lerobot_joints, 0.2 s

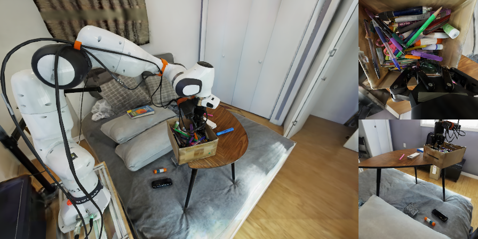R joints 24 8 -35 -113 13 119 3, 577 -77 77, 3 9 -100, 31 95 10, 50. Camera 135 -536 575, 47 66 -58, 81 -58 0
{"j1.pos": 23.7, "j2.pos": 8.4, "j3.pos": -34.8, "j4.pos": -113.1, "j5.pos": 12.9, "j6.pos": 119.4, "j7.pos": 3.0, "grip.pos": 59}

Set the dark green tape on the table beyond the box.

{"j1.pos": 23.8, "j2.pos": 7.9, "j3.pos": -34.9, "j4.pos": -112.7, "j5.pos": 12.3, "j6.pos": 118.6, "j7.pos": 3.5, "grip.pos": 12}
